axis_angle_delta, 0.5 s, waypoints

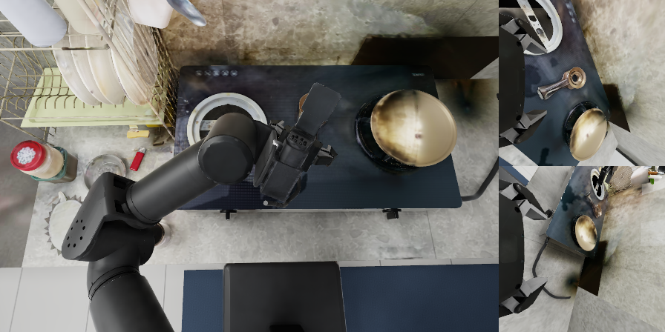R 256 -440 309, 75 28 -60, 36 -93 1, 107. L 437 30 265, 55 -34 -76, -52 -85 1, 107. Camera 210 158 826, 28 -1 -96, -2 -100 0

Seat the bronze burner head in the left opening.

left position: 10.3 -4.1 -5.2; rotation: 0.20 0.36 0.91 12.6
